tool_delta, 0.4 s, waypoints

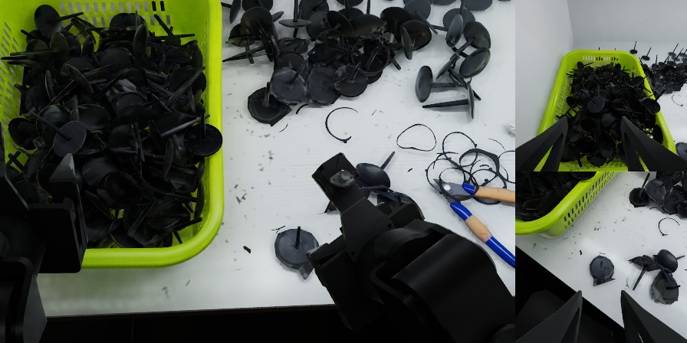R 70 680 273, -39 78 50, 79 0 61, 38. L -186 573 301, 0 42 91, 100 0 0, 54. Camera 780, 0 89 46, 100 0 0

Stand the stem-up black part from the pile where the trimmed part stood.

R509499461499508500502 L500501501500500500501
